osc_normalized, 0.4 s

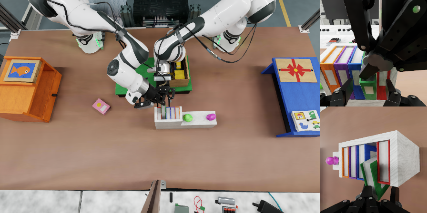R 554 38 223, 13 56 -82, 3 -83 -56, 0. L 554 37 182, 92 2 -39, 2 -100 0, 59. Camera 853 32 1049, -32 -1 -95, 0 100 -1

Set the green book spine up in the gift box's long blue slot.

[-0.003, -0.002, -0.001, 0.000, 0.000, 0.000, 1.00, 0.000, 0.000, 0.000, 0.000, 0.000, 0.000, -0.33]
